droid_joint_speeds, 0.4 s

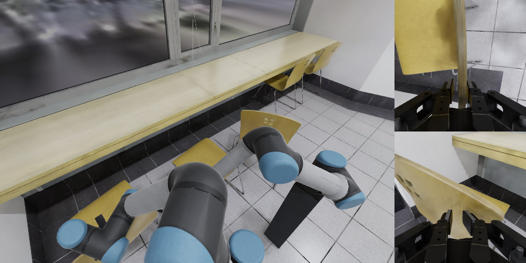R joints -127 -32 88 -208 -94 2, 419 442 45, 59 66 -47, 74 -67 0, 20. L joints -144 -69 116 -149 -98 122, 396 718 66, 24 2 -97, -97 -5 -24, 20. Camera -70 564 941, 58 -46 -68, -62 -78 0

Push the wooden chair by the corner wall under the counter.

[-0.06, 0.05, -0.11, 0.06, 0.05, -0.03, 0.76, -0.06, 0.08, -0.12, 0.03, 0.01, -0.05, 0.76]
